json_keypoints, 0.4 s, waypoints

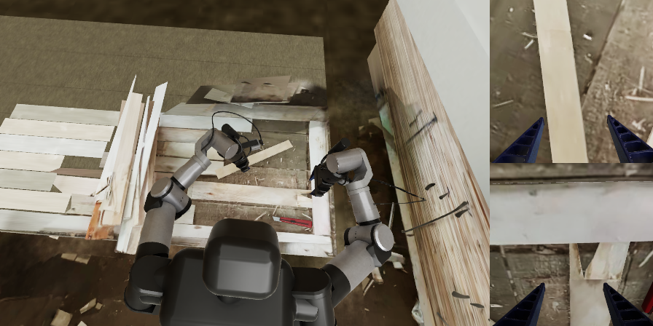R 425 -299 72, 0 12 -99, -100 -1 -1, 64. L 530 -6 47, 20 -38 -90, -91 -42 -2, 70. Camera 23 -27 1141, 42 2 -91, 9 -100 1
{"right": {"points": [424.3, -313.4, 191.4, 466.8, -299.0, 72.5, 383.0, -299.8, 72.0]}, "left": {"points": [506.5, 40.2, 155.1, 489.5, -24.9, 46.0, 570.9, 13.2, 47.7]}}

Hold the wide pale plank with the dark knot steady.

{"right": {"points": [424.2, -313.3, 191.4, 466.2, -299.1, 72.5, 383.6, -299.9, 71.9]}, "left": {"points": [443.1, 47.6, 170.0, 402.5, 4.7, 52.7, 507.2, 26.5, 57.3]}}
